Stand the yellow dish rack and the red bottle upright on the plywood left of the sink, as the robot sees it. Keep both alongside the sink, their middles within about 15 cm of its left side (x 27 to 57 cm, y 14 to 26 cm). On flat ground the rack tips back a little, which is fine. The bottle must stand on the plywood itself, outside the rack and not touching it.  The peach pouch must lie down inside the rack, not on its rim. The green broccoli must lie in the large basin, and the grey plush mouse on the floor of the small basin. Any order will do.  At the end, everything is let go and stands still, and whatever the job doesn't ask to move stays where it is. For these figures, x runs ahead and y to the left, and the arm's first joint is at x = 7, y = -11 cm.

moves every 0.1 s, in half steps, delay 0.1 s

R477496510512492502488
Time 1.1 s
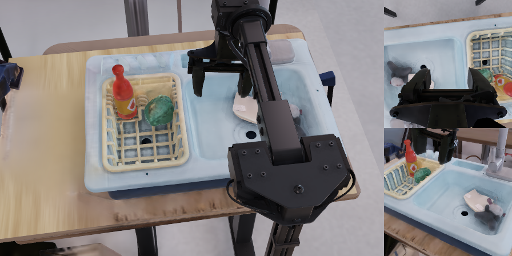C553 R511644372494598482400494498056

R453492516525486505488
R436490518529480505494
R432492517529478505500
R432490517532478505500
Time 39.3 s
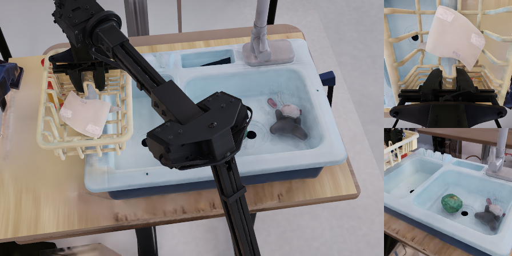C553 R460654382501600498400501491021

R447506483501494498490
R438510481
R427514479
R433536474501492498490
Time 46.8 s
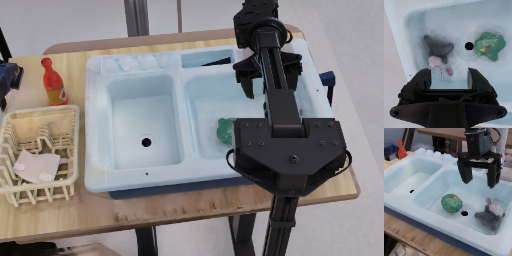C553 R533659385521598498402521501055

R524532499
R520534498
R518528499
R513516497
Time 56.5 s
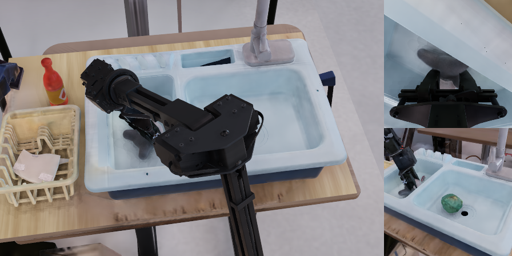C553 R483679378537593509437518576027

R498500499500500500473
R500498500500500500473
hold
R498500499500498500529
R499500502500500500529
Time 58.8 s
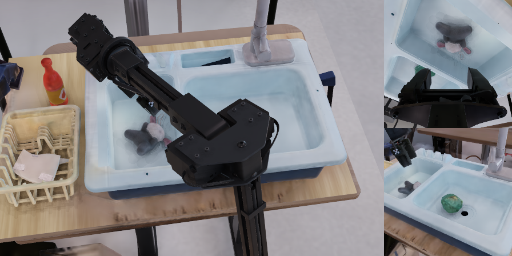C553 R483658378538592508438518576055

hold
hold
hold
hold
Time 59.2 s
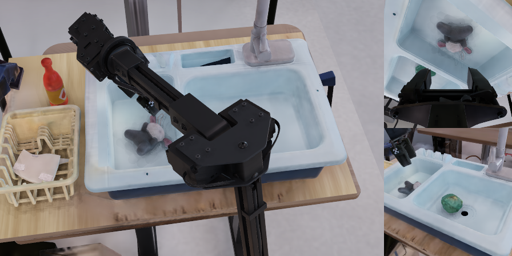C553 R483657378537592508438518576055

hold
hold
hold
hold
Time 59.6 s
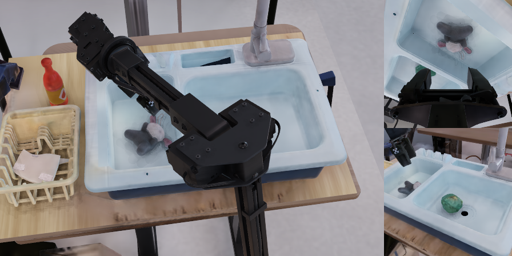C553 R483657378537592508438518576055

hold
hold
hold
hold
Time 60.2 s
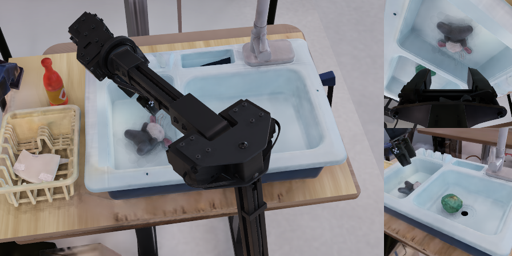C553 R483657378537592508438518576055

done
